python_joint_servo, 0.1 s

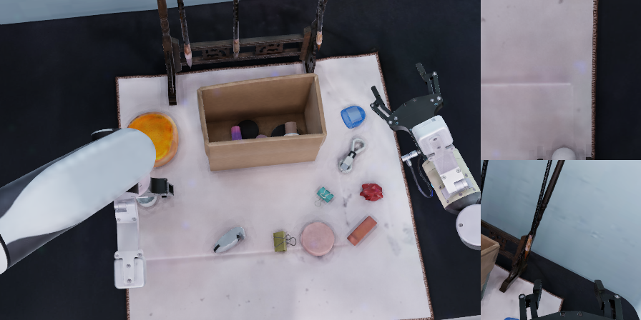R joints 13 34 -25 -81 14 -8 -2, 604 -225 147, 95 31 -3, 30 -88 38, 69. L joints -88 35 115 -80 31 -31 -50, 474 197 30, 14 0 -99, -3 100 0, 57. Camera 170 48 999, 35 -1 -94, -4 -100 0
right.servo_j([0.225, 0.601, -0.429, -1.413, 0.239, -0.142, -0.038])
right.gripper.move(0.069)
left.servo_j([-1.527, 0.612, 2.013, -1.397, 0.535, -0.548, -0.873])
left.gripper.move(0.057)

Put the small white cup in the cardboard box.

left.servo_j([-1.517, 0.606, 2.016, -1.387, 0.544, -0.543, -0.864])
